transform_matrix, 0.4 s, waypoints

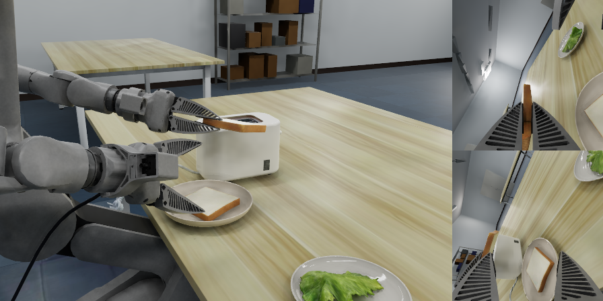R 314 -169 150, 85 38 -36, -17 -46 -87, 119. L 423 -11 203, 74 -66 -14, -34 -18 -93, 15. Camera 37 -877 483, 41 85 -34, 90 -43 0
right matrix: 0.500 -0.165 0.850 0.314 -0.800 -0.464 0.380 -0.169 0.331 -0.870 -0.364 0.150; gripper: 0.119
left matrix: -0.588 -0.335 0.736 0.423 -0.728 -0.178 -0.662 -0.011 0.353 -0.925 -0.139 0.203; gripper: 0.015

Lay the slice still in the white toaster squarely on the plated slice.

right matrix: 0.494 -0.199 0.846 0.310 -0.848 -0.326 0.419 -0.157 0.192 -0.924 -0.330 0.144
left matrix: -0.676 -0.288 0.678 0.386 -0.712 0.016 -0.702 -0.021 0.191 -0.958 -0.215 0.157; gripper: 0.014
